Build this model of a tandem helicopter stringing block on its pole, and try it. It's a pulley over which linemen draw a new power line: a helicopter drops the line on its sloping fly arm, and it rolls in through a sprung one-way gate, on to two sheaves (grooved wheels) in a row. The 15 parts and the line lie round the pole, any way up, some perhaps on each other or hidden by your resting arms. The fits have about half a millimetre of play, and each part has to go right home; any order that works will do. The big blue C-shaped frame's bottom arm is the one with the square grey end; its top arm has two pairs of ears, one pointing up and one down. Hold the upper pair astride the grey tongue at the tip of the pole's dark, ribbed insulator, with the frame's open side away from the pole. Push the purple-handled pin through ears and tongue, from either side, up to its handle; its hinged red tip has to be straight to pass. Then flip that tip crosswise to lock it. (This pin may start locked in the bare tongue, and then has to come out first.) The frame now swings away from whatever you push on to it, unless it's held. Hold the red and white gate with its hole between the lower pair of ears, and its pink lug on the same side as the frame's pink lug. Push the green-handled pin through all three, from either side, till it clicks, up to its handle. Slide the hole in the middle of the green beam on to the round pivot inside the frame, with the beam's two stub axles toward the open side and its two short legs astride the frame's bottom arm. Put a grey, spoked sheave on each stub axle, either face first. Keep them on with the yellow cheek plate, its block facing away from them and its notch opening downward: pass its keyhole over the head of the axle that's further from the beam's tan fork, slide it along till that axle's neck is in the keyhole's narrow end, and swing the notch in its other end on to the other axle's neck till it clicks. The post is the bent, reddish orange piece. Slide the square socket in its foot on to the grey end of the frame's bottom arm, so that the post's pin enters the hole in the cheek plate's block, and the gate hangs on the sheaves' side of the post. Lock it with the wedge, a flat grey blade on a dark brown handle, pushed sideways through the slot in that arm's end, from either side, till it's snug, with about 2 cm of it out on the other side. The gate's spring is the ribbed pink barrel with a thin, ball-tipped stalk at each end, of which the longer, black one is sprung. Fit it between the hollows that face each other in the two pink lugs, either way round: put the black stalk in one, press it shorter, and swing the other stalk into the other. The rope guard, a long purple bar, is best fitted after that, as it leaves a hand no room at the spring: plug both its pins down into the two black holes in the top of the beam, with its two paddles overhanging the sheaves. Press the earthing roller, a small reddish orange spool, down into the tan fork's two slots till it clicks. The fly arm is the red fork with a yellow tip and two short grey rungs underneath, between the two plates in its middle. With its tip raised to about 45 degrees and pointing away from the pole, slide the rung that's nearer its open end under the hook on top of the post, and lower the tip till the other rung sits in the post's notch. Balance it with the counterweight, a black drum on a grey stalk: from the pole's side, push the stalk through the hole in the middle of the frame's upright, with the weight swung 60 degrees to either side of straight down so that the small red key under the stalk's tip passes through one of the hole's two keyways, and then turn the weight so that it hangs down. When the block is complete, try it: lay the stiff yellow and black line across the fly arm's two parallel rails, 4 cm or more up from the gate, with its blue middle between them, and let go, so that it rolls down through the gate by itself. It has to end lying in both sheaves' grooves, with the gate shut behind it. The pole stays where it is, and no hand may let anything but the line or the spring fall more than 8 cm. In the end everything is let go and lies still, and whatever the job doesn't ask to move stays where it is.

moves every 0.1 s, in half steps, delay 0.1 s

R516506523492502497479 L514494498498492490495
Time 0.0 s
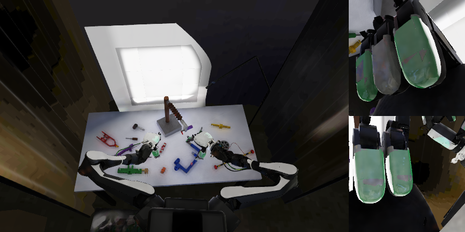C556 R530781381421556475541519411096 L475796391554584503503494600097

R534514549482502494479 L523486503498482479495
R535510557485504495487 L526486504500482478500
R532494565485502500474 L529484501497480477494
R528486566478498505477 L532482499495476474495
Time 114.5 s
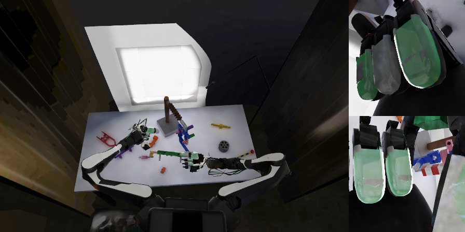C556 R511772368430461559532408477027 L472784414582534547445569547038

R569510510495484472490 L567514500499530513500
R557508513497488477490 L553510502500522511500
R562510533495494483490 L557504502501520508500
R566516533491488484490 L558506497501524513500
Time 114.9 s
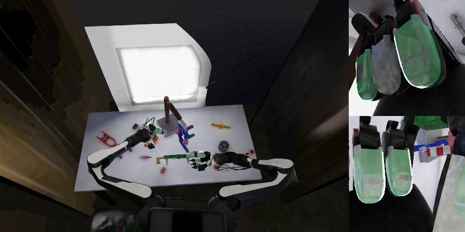C556 R521774367418474551519404482027 L482786413586540532449565556038

R561520531489488485490 L552504500500522511500
R559524542487488486490 L558504497500522511500
R555528544486484487490 L556502498501524513500
R551530544484484487490 L556500498503524512500
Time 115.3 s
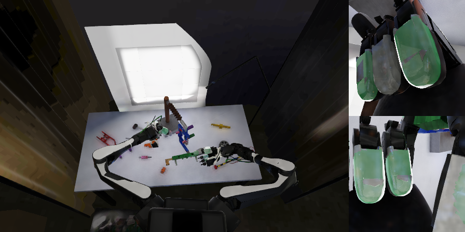C556 R533779373411487543509401490027 L492787412586548518453560565038

R538536543480482489490 L560506499502520510500
R526542535481480491490 L558514499501516508500
R512540529482482493490 L556516498500514506500
R501526519486488497490 L555508496502510499500
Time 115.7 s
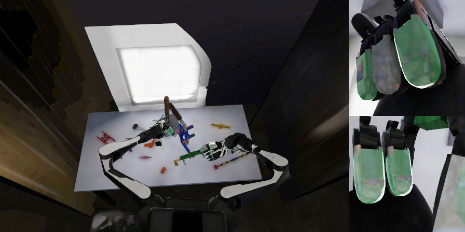C556 R543786380406500533500400500027 L498789413582557509454554570038

R493524509488488498490 L559506495502508495500
R492526506486490497490 L554506495501508493500
R493526503486490497490 L552506493501506491500
R494522502488490498490 L550506494501506491500
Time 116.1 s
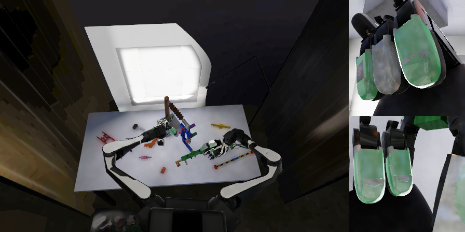C556 R544791383404504527497400507027 L501791414581558510454553571038

R494518500490492498490 L547504493499508492500
R494516500491494499490 L546504491499508492500
R495514498491494499490 L543500493501506491500
R496514500491494499490 L545500494501506491500
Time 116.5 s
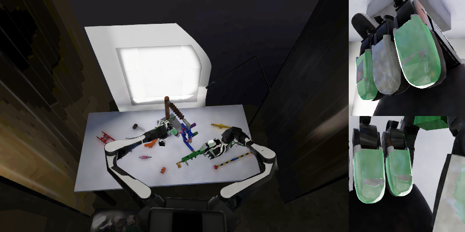C556 R544795384403507522495401510027 L503793414581559509454553571038

R497512497493494499490 L543498495501506491500
R495508498494496500490 L543496493501506491492
R494502496 L541494494501506491492
R496500495 L536494493501506491494
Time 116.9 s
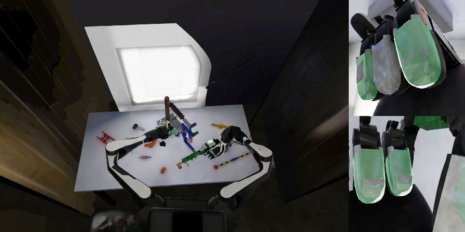C556 R544797384402509519493401512027 L504794414581559509454553571034

R496498495 L534494494501506493500
R498496494 L533494495503506492500
R498496496 L533494495502506490500
L533492495501504491500
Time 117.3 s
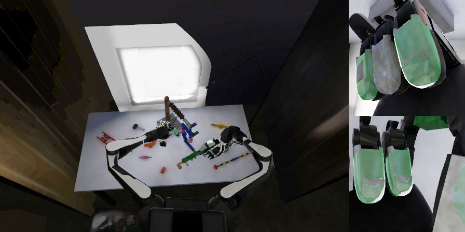C556 R543797384402509518494401513027 L504794414580559509454553571031

L533492495501504491492
L533492495501506491492
L531492496501506493494
L530492498501504493500
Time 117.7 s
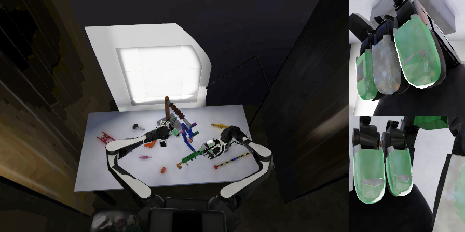C556 R543796384402508518494401514027 L505794413581558508454554571025

L530492498501504493500
L529492496501504493500
L529492496503506492500
L529492496503504492486
L530492498501504493486
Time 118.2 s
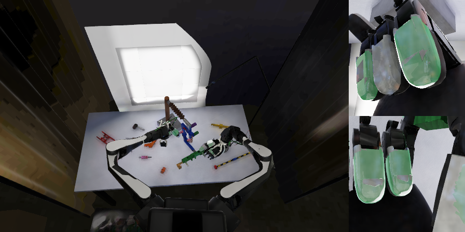C556 R543796384402508518494401514027 L505794413581558508454554571022

L526494500501504493491
L525494498501504493500
L525494498501504493500
L523494499501504493500
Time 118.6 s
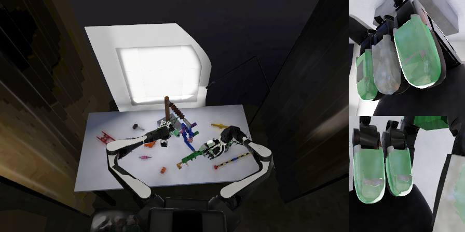C556 R543796384402508518494401514027 L506794412581558507455554571010

L523494499501504493500
L523494499502504495492
L523494499502504495492
L520494500502504495500
L513496501
L513496501
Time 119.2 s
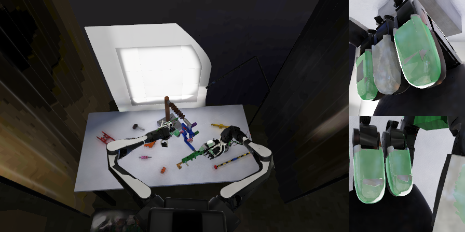C556 R543796384402508518494401514027 L507794412582557507456554572000

L513494501
L513494501
L513494501
L513496501
L513494501
L513494501
L513496501
L513494501
L513494501
L513496501
L513496501
L513494501
L513494501
L513494501
R507498491 L507492491502504495500
R514494481 L501490482503504492500
R518492475 L498486486506488489514
R520492476 L497486488507476491510
R519494483 L494492492505482496507
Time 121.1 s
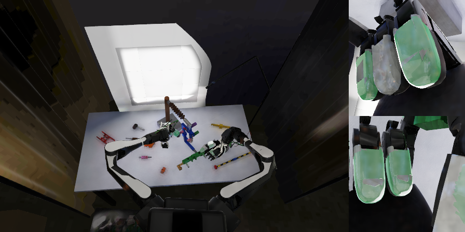C556 R544795381402508518495401514027 L508792411585552513455555571001

R512496493 L496490491505480496515
R506498500 L493488494506470493515
L496486491508468494521
L501484491510470493518
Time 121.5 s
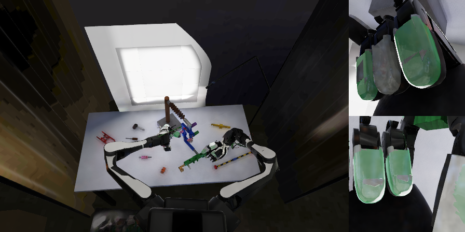C556 R546795379402509518494401514027 L507791410583547532445555563011

L504484490510470493523
L506484489510470492519
L492498490503482501514
L487504495500494506509
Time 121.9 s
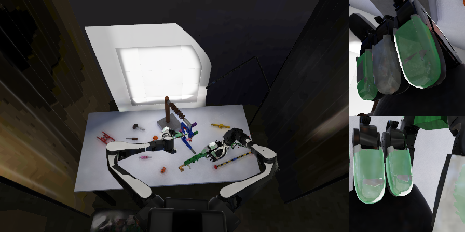C556 R546795379402508518494401514027 L510787409578536551438556555029

L485504500500496506506
L483504501500496504505
L483504501500498504505
L484504503500498504505
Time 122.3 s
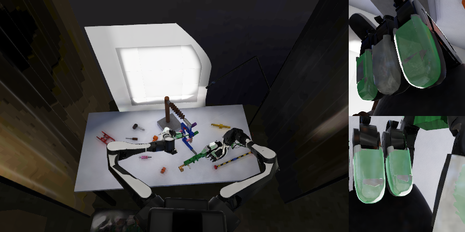C556 R546795379402508518494401514027 L510786409577537552437555554032

L487504501
L490502502
L492502501
hold
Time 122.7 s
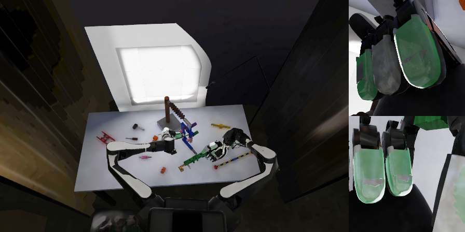C556 R546795379402508518494401514027 L509787409577538552436555554033

hold
hold
hold
L518516516496498506500
L531530528493496509500
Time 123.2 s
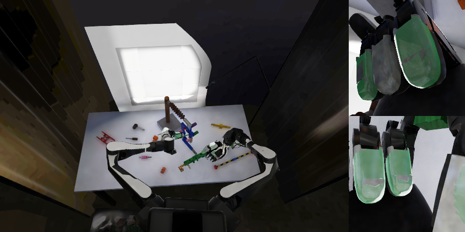C556 R546795379402508518494401514027 L509788409576539552435554553033

L535526526496498506500
L535518520
L530514520
L519508514
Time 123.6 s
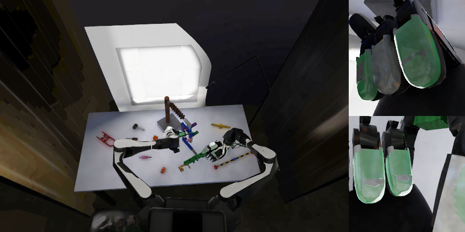C556 R546795379402508518494401514027 L514792414574543552433553552033

L511504506499500498495
L505502502499500498495
hold
hold
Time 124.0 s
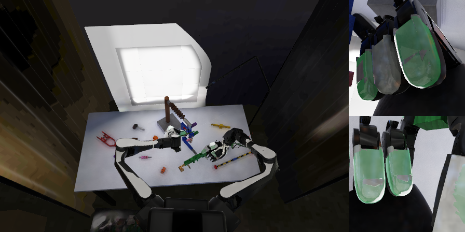C556 R546795379402508518494401514027 L515792415574543552433553551033

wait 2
L502500499500500500491
L500500500500500500491
L500500500500500500494
hold
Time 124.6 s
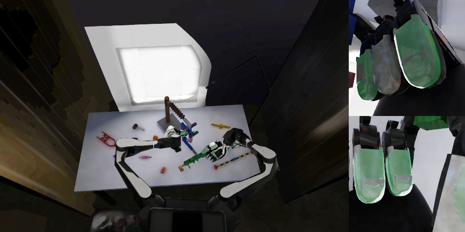C556 R546795379402508518494401514027 L516792415574543552433553551026

hold
hold
hold
L500500500500500500485
L500500500502500499485
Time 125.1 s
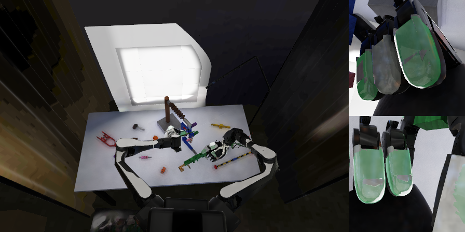C556 R546795379402508518494401514027 L516792415574543552433553552023

L500500500500500500491
L498500501500498500491
L498498501500498500491
hold
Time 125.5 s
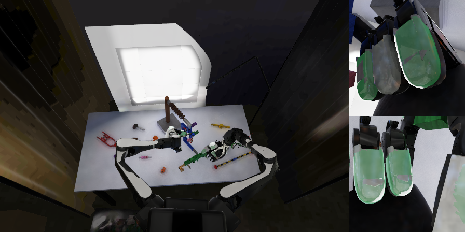C556 R546795379402508518494401514027 L517793414575542551434554552020

hold
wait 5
L492500497500504500490
L487500495500506500490
L483498496502506499490
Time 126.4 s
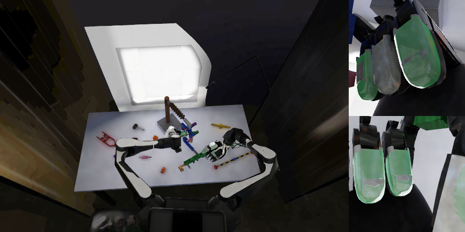C556 R546795379402508518494401514027 L516793414575543550434554552020

L481498497503506501490
L475500497501504502490
L471500497499504503490
L469500498502504504490
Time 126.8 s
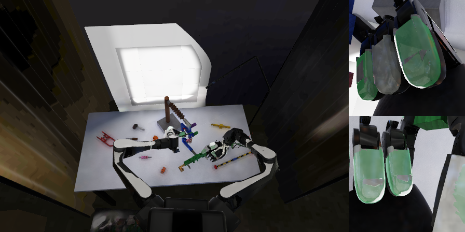C556 R546795379402508518494401514027 L515793413578541547438554556020

L469500498502502504490
L472500501
L477500503
L483498507
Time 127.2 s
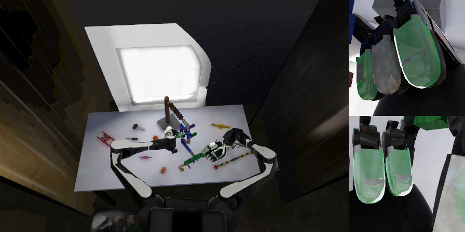C556 R546795379402508518494401514027 L513793412580541544440554558020

L487498510
L487500510
L487502505
L488502503
L488502503
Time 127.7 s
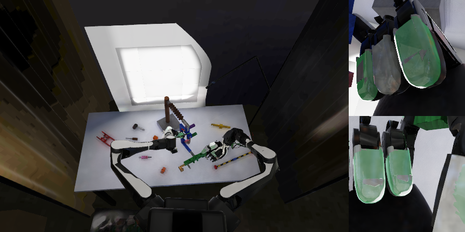C556 R546795379402508518494401514027 L513793412580542544440554558020

L488502503
L488502503
L488502503
L489502505
L491502504
L491500504
L491500504
L493500503
L493500503
L493500503
L494500502
L494500502
L494498502
L495498504
L495500504
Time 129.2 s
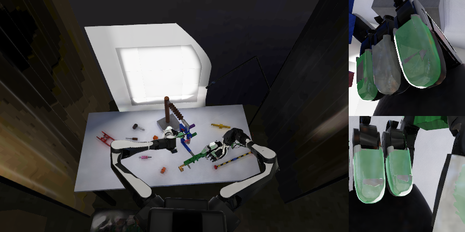C556 R546795379402508518494401514027 L513793412579542544439554558020

L494500502
L494500502
L497498503
L497498503
L497500503
R502500504 L492500501
R501500508499498498490 L490500498
R500500511 L488498498
R498502512499498498490 L488500498
R497502512 L492500501
R498502512497496499490 L494498502
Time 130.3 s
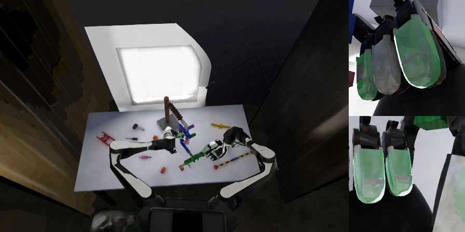C556 R547795381402509517493401514027 L512793411579543544439554558020

R498502512 L500498504
R498502510497496499490 L503498507
R496500506 L507498510
R497500503 L508500510
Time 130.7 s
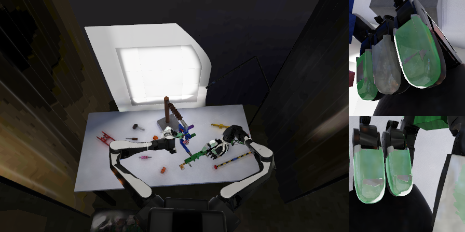C556 R547795383402510516492402516027 L512793411579543544439553558020

L508500510
L509500507
L510500504
L510500504
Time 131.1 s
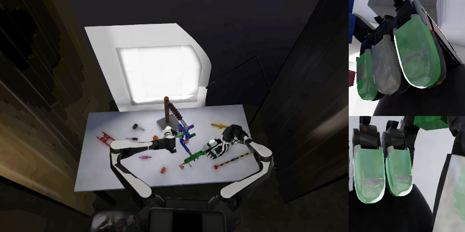C556 R547795383402510515492402516027 L511792412578544545438552558020

L510500504
L510500502
L510500502
L510500502
L510502502
L509500501
L509502501
L509502501
L509502501
L509500501
L509502501
L508502499
R495504504503498501490 L508502499
R491506510503496503490 L508500499
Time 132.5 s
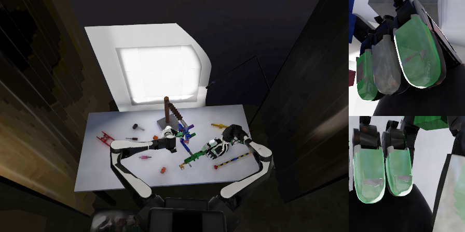C556 R547795383402510514492402516027 L512792412578543545438552558020

R483508522 L508502499
R476508532 L506502500
R471508534 L508502499
R469508535 L508502499
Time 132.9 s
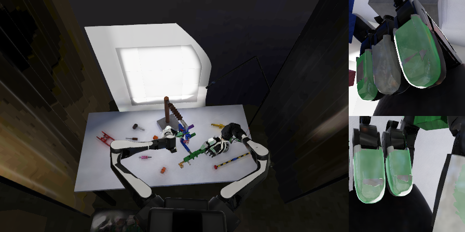C556 R545797387401510514492401514027 L512792412578543545438553558020

R469508535 L506502500
R468508537 L506502500
R469508535 L506502498
R469508535 L506502498
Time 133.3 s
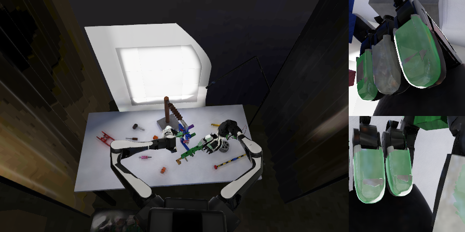C556 R541798394401509514493401514027 L512792413578543545438553558020

R471506534 L506502498
R471506529 L506502498
R474506526 L506502498
R480504519 L506502498
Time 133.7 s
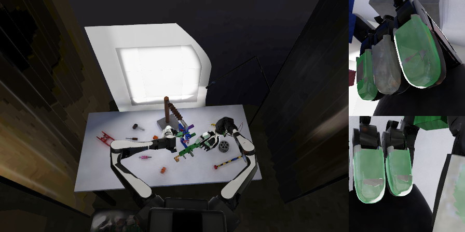C556 R538799399401509512492401515027 L512792413578543545438553558020

R484502513 L506502498
R488502512 L506502498
R488502514 L504502498
R486502513 L504502498
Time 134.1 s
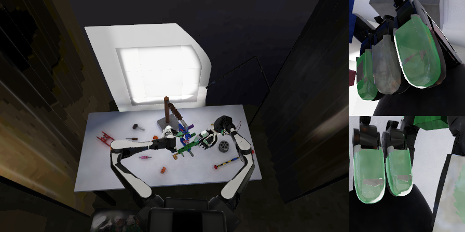C556 R536800402401509513492401514027 L512792413579542545438553558020

R484502513 L503502497
R487502510 L503500497
R491502504 L504500498
R494500500 L504502498
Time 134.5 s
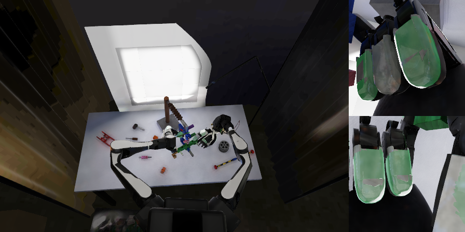C556 R534800404401509513492401514027 L512792413579542545438553558020

R496498500 L503500497
L503500497
L503502497
L503500497
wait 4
R501500502502500499490
R503498503503502497490
R500500506
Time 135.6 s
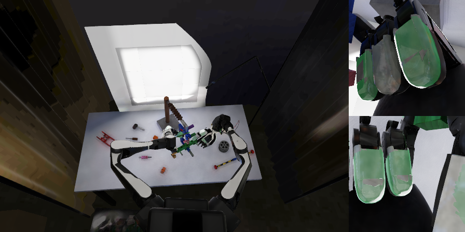C556 R534800404401510513492401514027 L512792413579542545438553558020

R499498507
R500504504
R501508502
R498504501
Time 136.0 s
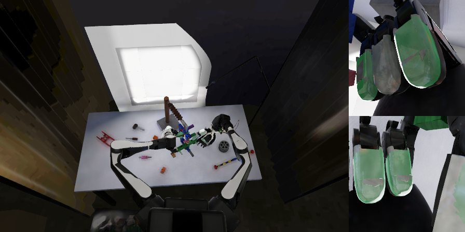C556 R533800405402510514492401513027 L512792413579542545438553558020

R499500503
R500496504
R502494504
R502494504
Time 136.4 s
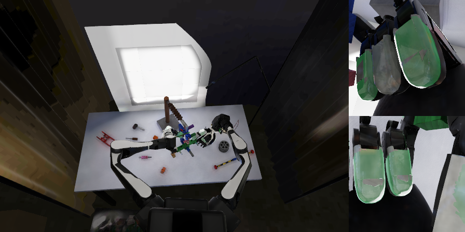C556 R533800405402510514491401513027 L512792413579542545438553558020

R500494504
R502498504
R502504504
R499506503
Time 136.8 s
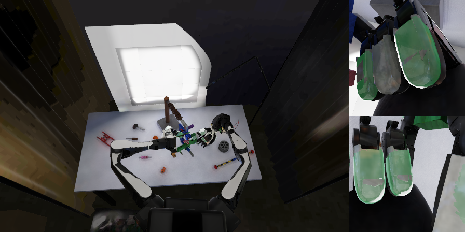C556 R534799405401511513491401513027 L512792412579542545438553558020

R499508503
R497506503
R495502504
R495500504
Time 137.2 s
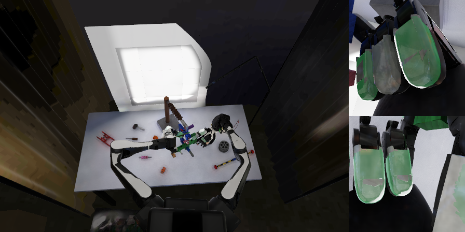C556 R533800406401510514492401513027 L512792412579542545438553558020

R497500503
hold
hold
hold
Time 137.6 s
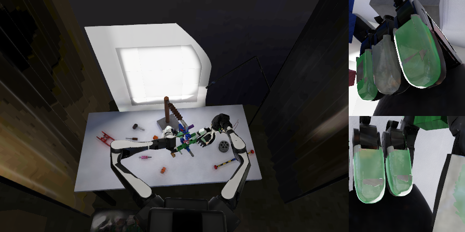C556 R533800406402510514491401513027 L512792412579543545438553558020

R496500506
R493500509
R490502513501500502490
R488502514
R487502514
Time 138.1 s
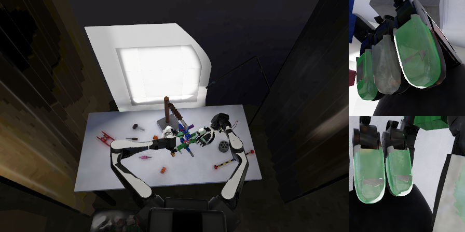C556 R532800407401510513492401513027 L512792412579543545438553558020

R487502514
R489502509
R490502507
R494500500
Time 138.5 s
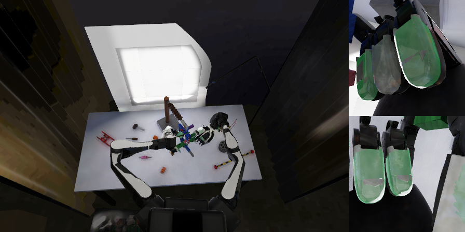C556 R531801409401510514492401513027 L512792412579543545438553558020

hold
hold
R499500503499502503529
R499500503499502503529
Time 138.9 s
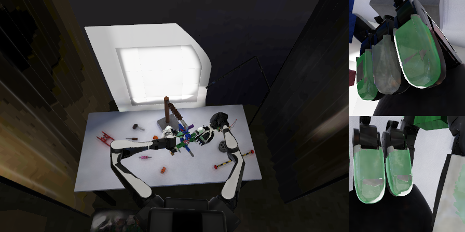C556 R531801409401510514492401513028 L512792412579543545438553558020

R498500501500500500521
R503506497501498497513
R504504498499500498509
R506502500500500500507
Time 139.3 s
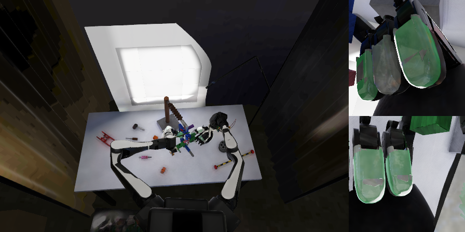C556 R530800409401509514493401513044 L512792412579543545438553558020

R504502500500500500505
R503502501500500500505
R500500500500500500505
hold
